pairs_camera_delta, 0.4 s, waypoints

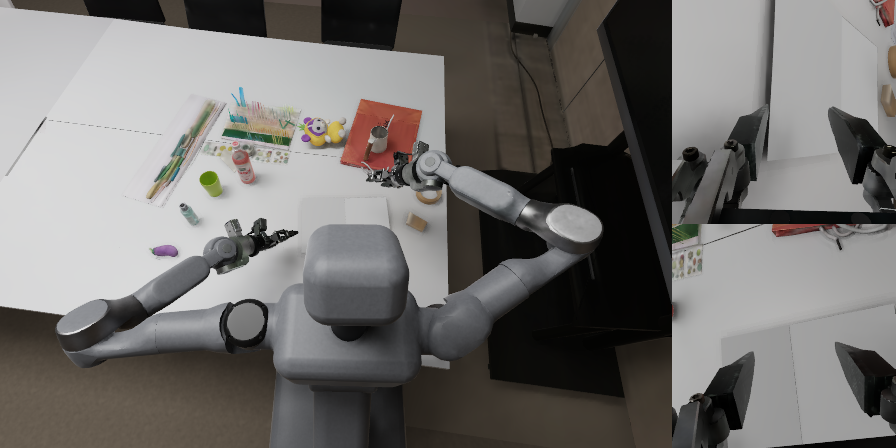R 137 -144 1214, -45 3 89, 88 20 43, 61. L -156 39 1235, 59 -16 79, 71 -37 -60, 44. Camera 1206, 1 -46 -89

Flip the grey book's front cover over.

R: position x=+0 y=+0 z=+1 rotation rx=-0.1 ry=+0.0 rz=+0.1 grip=-1 | L: position x=+5 y=+5 z=+29 rotation rx=+0.5 ry=+0.0 rz=+0.6 grip=-1
